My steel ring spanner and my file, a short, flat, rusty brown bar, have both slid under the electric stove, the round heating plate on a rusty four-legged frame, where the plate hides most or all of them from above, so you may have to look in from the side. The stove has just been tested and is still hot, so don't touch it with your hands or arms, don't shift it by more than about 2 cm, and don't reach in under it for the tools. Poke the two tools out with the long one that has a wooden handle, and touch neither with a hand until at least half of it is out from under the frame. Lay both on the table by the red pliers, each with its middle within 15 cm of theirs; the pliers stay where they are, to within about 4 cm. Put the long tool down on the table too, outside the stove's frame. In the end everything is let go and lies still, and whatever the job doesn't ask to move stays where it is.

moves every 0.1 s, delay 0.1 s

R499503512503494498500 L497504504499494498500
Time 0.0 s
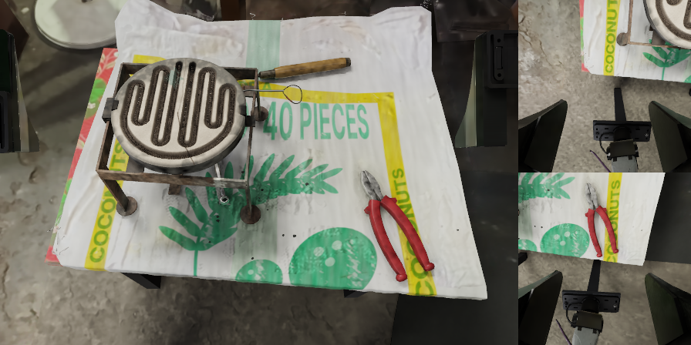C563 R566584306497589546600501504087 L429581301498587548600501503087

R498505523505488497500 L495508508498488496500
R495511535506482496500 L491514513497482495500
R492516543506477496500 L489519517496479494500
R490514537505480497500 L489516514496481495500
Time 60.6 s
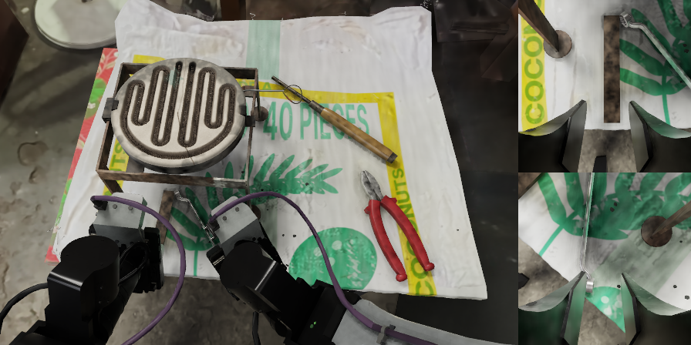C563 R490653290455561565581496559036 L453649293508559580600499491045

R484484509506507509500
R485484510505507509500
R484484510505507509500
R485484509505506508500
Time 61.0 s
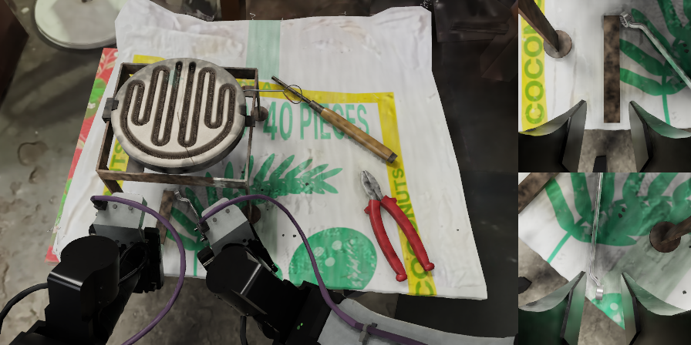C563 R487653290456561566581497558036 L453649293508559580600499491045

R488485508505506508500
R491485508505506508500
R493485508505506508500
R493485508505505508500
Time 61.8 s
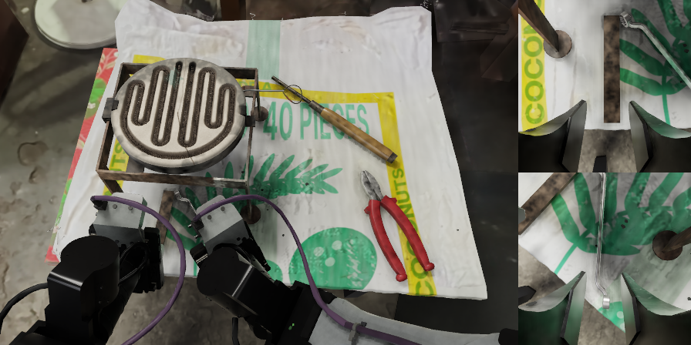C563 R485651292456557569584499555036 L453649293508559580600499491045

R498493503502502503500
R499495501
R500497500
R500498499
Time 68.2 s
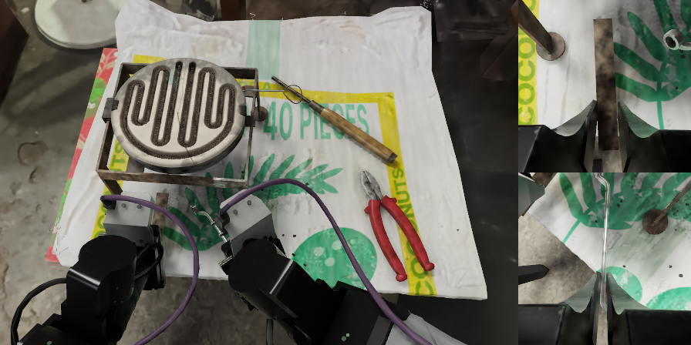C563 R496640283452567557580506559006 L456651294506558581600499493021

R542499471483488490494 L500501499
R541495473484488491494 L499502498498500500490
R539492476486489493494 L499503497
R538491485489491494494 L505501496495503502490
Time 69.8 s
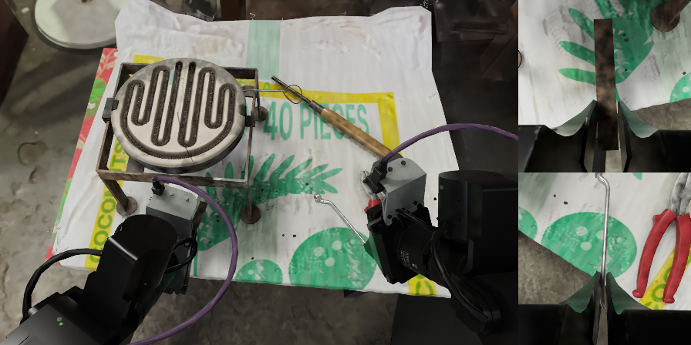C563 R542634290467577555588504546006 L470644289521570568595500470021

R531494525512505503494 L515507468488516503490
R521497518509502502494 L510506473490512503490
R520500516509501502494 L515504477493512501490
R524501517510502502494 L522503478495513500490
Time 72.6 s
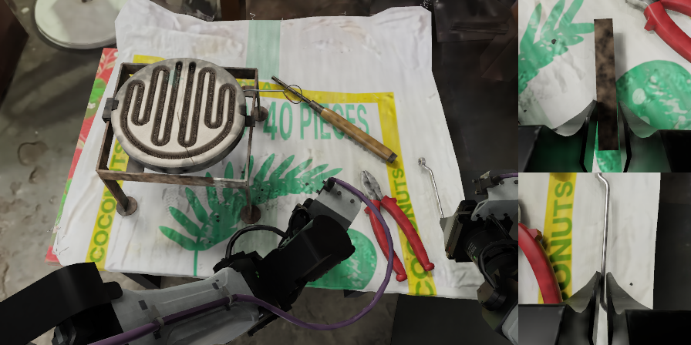C563 R585653306499555584600498502006 L527653300548557567582498443021

R495510499501497503494 L496515497
R494511498501497503494 L495516496498500503490
R494511498501497503494 L494516495498500503490
R494510498500497503494 L493516495498500503490
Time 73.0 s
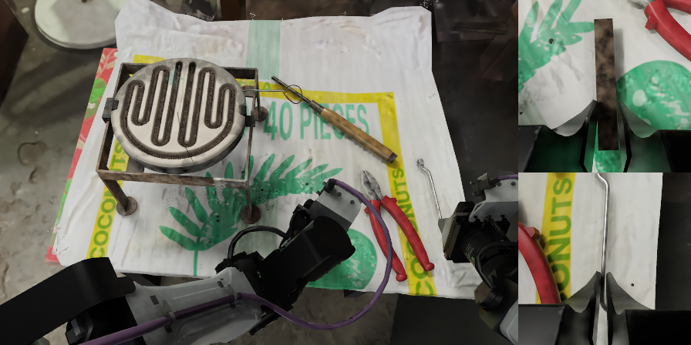C563 R585654306499554584600498502006 L527654301548557566582498443021

R494509498500497504494 L493514495498500503490
R494509497499498504494 L493513495498500503490
R494509496499498504494 L493512495498500503490
R494508496499498504494 L492512495498500503490
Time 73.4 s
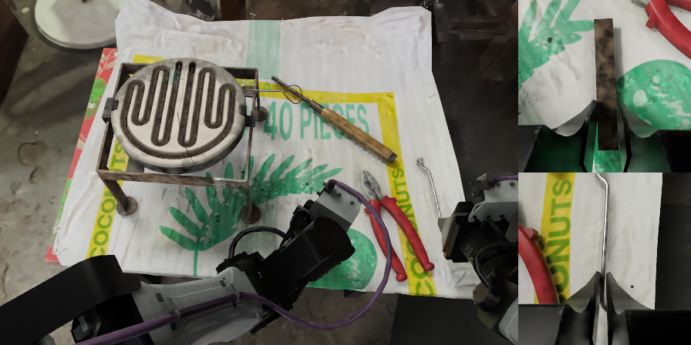C563 R585654306499554584600498503006 L528655301548557567582498443021

R494508496499498504494 L492512495498500503490
R494509496499498504494 L492512495498500503490
R494508496499498504494 L493512495498500503490
R494507496499498503494 L493510495498500503490
R494506496498499503494 L495507496
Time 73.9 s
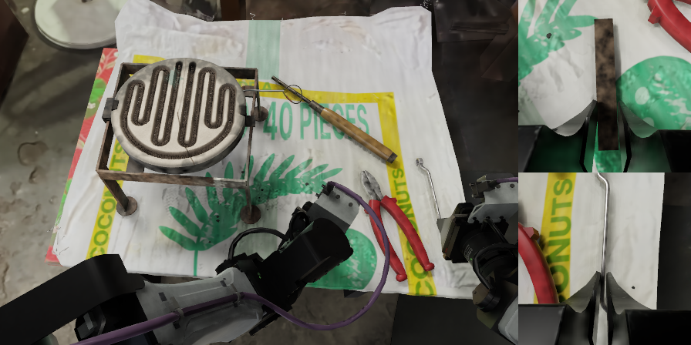C563 R584655306497553585600499504006 L526657300547559566582499443021

R496505497 L497503498
R496505497 L497503498
R496504497 L497503498
R497504497 L497503498
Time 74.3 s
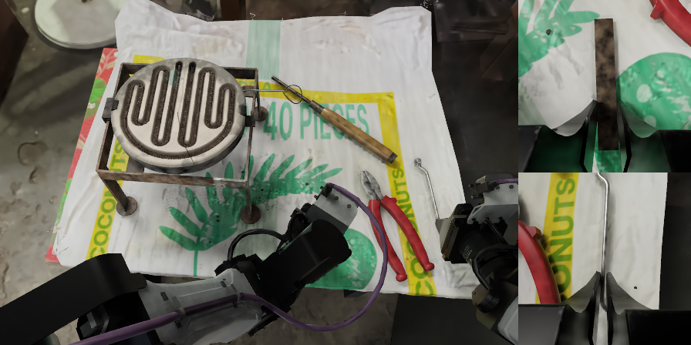C563 R584655306497553585600500504006 L526657300547558566582499443021

R497504497 L497503498
R497504497 L498503498
R497504497 L498503498
R497504497 L498503498
R497504497 L498503498
R498504497 L498503498
R499503497 L498503498
R499503497 L498503498
R499503498 L498503498
R498503498 L498502499
R498503498 L498502498
R499503498 L498502498
R499503497499500501514 L498502498499500501514
R498502497499500501514 L498501499499500501510
R497502497498499501522 L498501498499500501519
R503495502501500498512 L499501497499501501509
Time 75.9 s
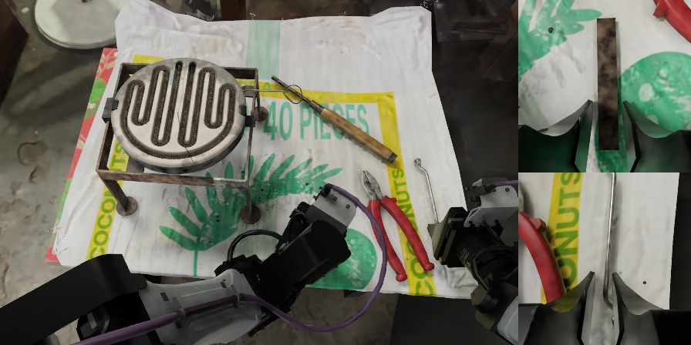C563 R582657305493555583600504505022 L526657300546559567583499444034

R504492500500501498507 L497497496498501502506
R505490499499502498500 L496494496498501503500
R504482496498502498500 L494483492497501503500
R505475495497502498500 L494472490497500504500
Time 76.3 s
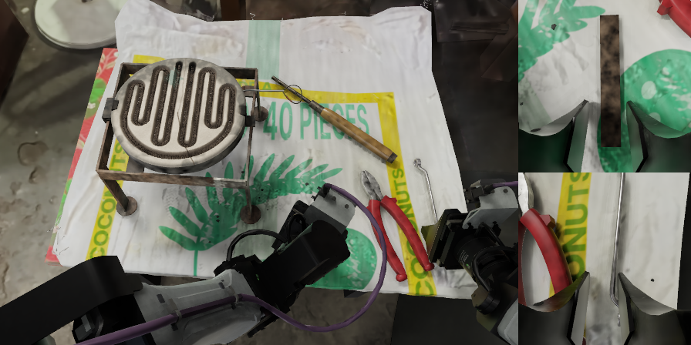C563 R580657302491557581600508506029 L524657299544561566583501444039

R511460495497503497500 L485458485496499503500
R519446498497505495500 L479443483496496501500
R530429505499506491500 L470436483496493500500
R537420509500507488500 L462440480496492500500
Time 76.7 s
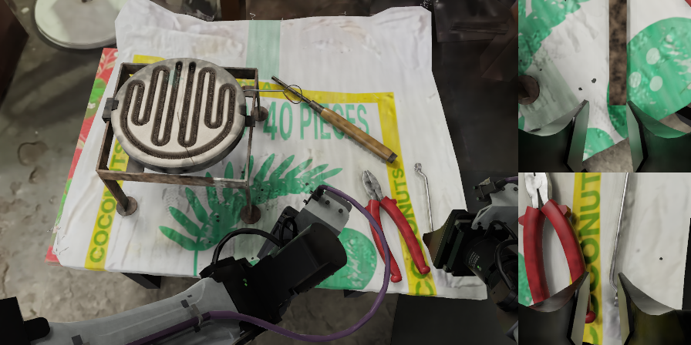C563 R579647299489564576599514502029 L515646291539569561584502445039

R540423510500508486500 L458446480496491501500
R540429509500507485500 L455450480496491501500
R532449507502505486500 L467459488498493500500
R526466506503503487500 L479466495500494499500
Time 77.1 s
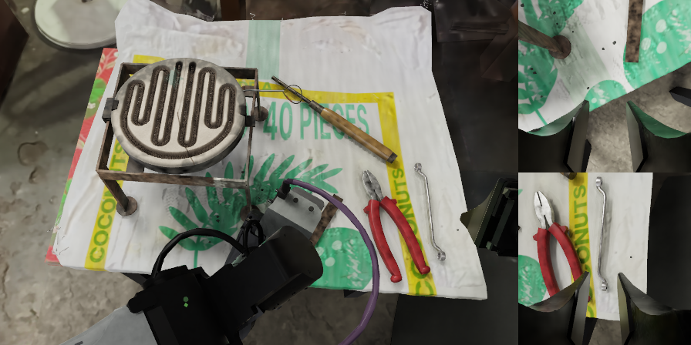C563 R586629300496568573599511495029 L502633283534573559587500450039

R521479506504502488500 L489474501502495498500
R521479509506501487500 L495476504503496497500
R524475513508501485500 L498472507505496495500
R525474515509501485500 L500469509506496494500
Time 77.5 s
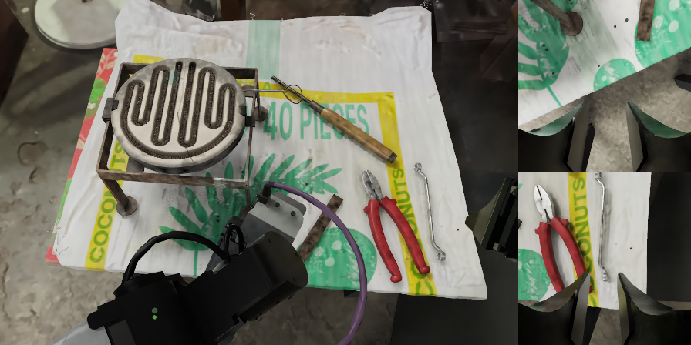C563 R586630298495571570599513494029 L497633280529577556587502452039

R523474515510501486500 L502467510506496493500
R519478514509500489500 L502468510506497493500
R513483511508500491500 L504471511506497493500
R509487509506500494500 L505473511506497493500
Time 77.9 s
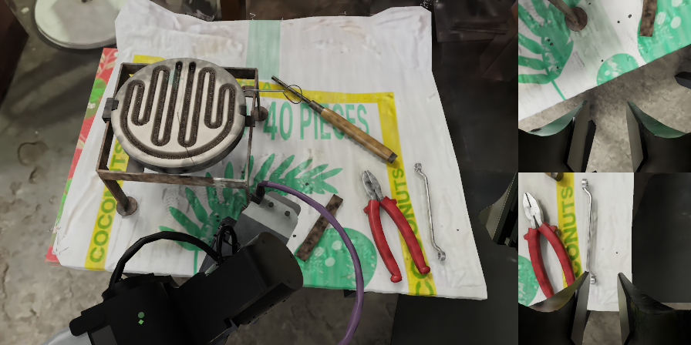C563 R590626300501569573600505494029 L495631279529577556588502452039

R505490507505500496500 L507474512506497493500
R502495504503500498500 L508474513507497492500
R500498502 L509474513507497492500
L509474513507498492500
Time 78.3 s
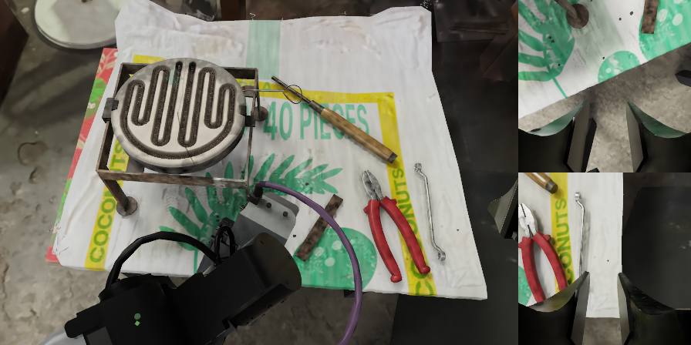C563 R592623302504565576600500494029 L495630279528577557588502453039

R498501500 L508477512506498493500
R498502499 L505485510505498495500
R498502499 L503493507503499497500
R498502499 L503497504
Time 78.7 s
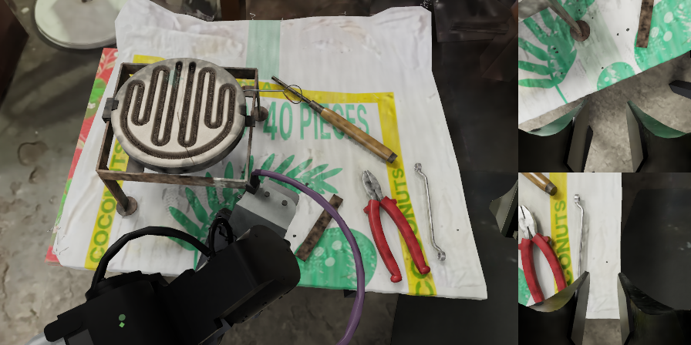C563 R592623302505565576600500494029 L496625281531574560589500454039

R498502499 L503498503
R498502499 L503498502
R498502499 L502499501
R498502499
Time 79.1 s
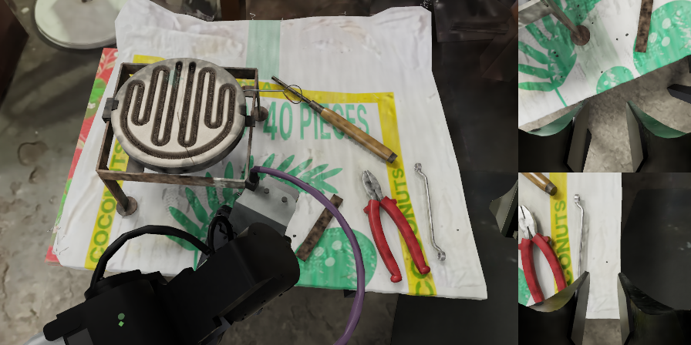C563 R592623302505565576600500494029 L497624282532572561589499455039

R499502499
R499502499
R499502499
R499502499
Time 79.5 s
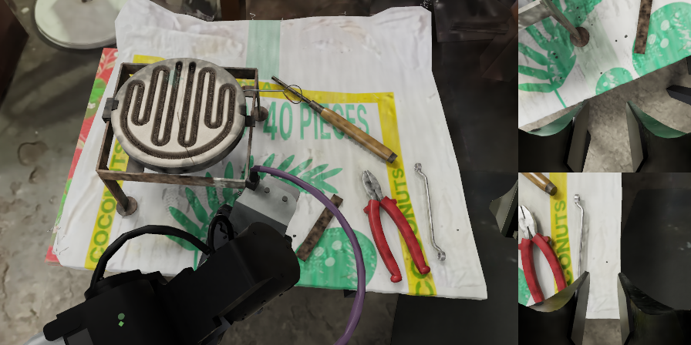C563 R592623302505565576600500494029 L497624282532572561589499455039

R499502499
R499502499
R499502499
R499502499
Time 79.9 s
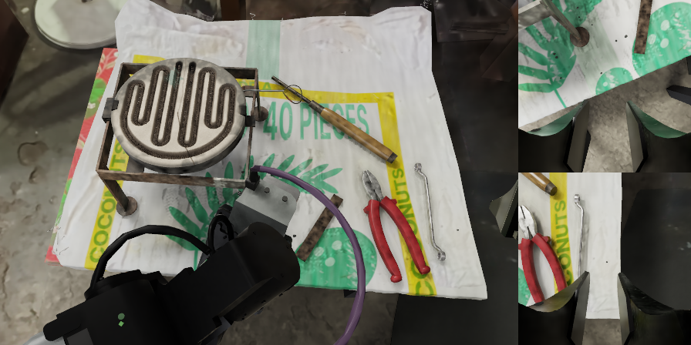C563 R592623302505565576600500494029 L497624282532572561589499455039

R498502499
R498501499
R499502499
hold
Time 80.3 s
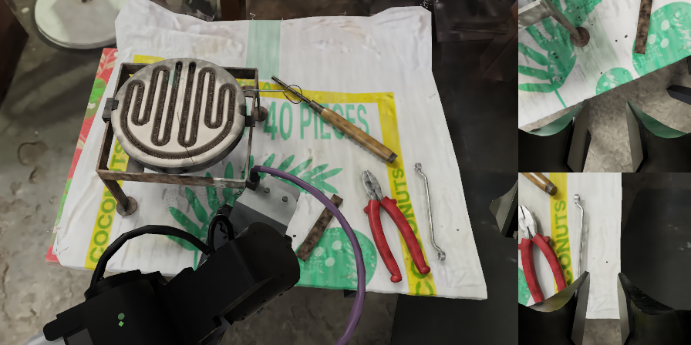C563 R592623302505565576600500494029 L497624282532572561589499455039

R499502499
R499502499
R499502499
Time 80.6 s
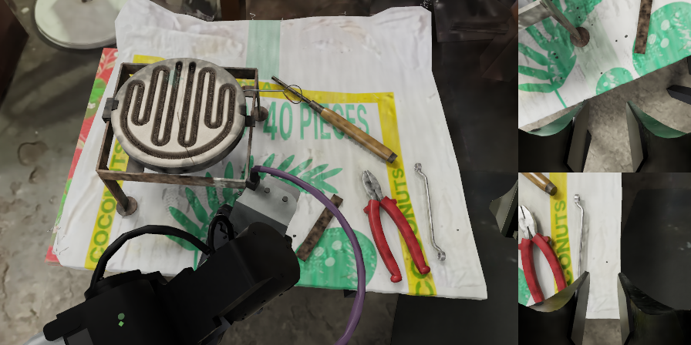C563 R592623302505565576600500494029 L497624282532572561589499455039

R499501499
R498501500
R499501500
R499501499
done
